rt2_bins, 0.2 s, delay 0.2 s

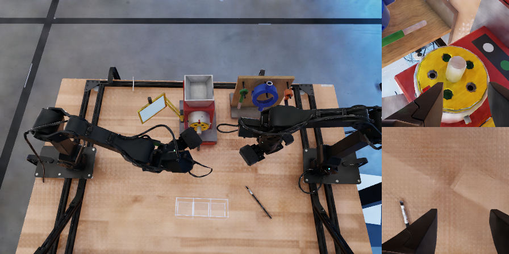R 12 -225 124, -8 -3 -100, 50 -87 -1, 32. L 49 29 174, 66 -52 -54, -15 61 -78, 29. Camera -308 19 1022, 43 1 -91, 2 -100 0

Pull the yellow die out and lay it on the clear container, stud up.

0 105 134 114 113 150 133 147 128 127 129 132 124 125 159
